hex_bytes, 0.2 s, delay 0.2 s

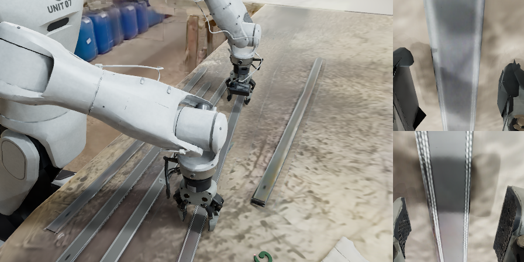R 4 586 525, 1 100 0, 96 -1 -27, 65. L 158 586 1113, -1 100 0, -96 0 27, 56. Camera 606, 0 55 84, 100 0 0

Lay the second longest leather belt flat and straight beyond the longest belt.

803802804800800800757800800800800800800862
